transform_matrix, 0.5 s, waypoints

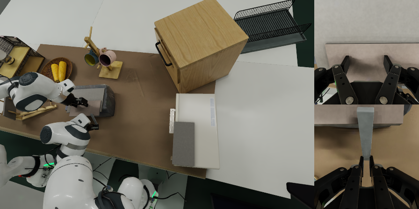R 329 -47 80, 29 3 -96, 18 -98 2, 14. L 431 57 137, 1 -1 -100, 19 -98 1, 71. Camera 255 -583 921, 30 20 -93, 20 -97 -15
right matrix: 0.940 0.179 0.289 0.329 0.178 -0.984 0.032 -0.047 0.290 0.021 -0.957 0.080; gripper: 0.014
left matrix: 0.982 0.188 0.014 0.431 0.188 -0.982 -0.012 0.057 0.012 0.015 -1.000 0.137; gripper: 0.071

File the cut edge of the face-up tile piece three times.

right matrix: 0.962 0.183 0.203 0.336 0.180 -0.983 0.037 -0.108 0.206 0.001 -0.978 0.084; gripper: 0.000
left matrix: 0.982 0.188 0.003 0.430 0.188 -0.982 -0.007 0.052 0.002 0.007 -1.000 0.129; gripper: 0.070
